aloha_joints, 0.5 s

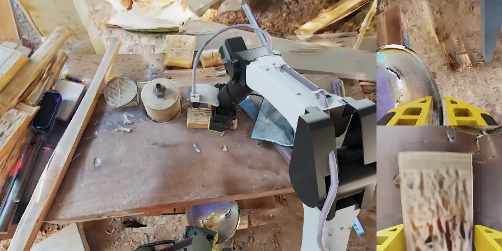R joints 13 129 100 -57 -20 -70, 418 -70 22, -3 36 -93, 99 -9 -6, 57. L joints -71 102 12 42 2 36, 95 -54 -49, 20 -65 -74, -91 16 -38, 9. Camera 120 10 645, 40 -2 -92, -4 -100 0
[-1.237, 1.779, 0.214, 0.734, 0.037, 0.623, 0.10, 0.230, 2.254, 1.741, -1.002, -0.350, -1.222, 0.61]

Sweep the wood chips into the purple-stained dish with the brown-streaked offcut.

[-1.237, 1.779, 0.214, 0.734, 0.036, 0.623, 0.00, 0.291, 2.044, 1.393, -0.864, -0.327, -1.165, 0.59]
